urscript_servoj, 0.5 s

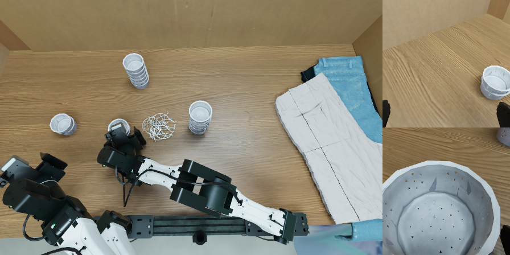R joints 69 147 101 7 40 24, 326 279 29, 82 31 -49, 39 -92 6, 90. L joints 53 38 20 -5 0 0, 173 480 196, 56 73 -39, 80 -61 0, 91. Camera 75 32 801, 33 -2 -94, -2 -100 1
servoj([1.2077, 2.5731, 1.7687, 0.1284, 0.7068, 0.4141]) # right
rq_move(3) # right
servoj([0.9255, 0.6696, 0.3514, -0.0851, -0.0019, 0.0065]) # left
rq_move(2) # left

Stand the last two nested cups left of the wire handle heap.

servoj([1.2607, 2.3243, 1.6766, 0.0153, 0.7400, 0.4553]) # right
rq_move(1) # right
rq_move(0) # left
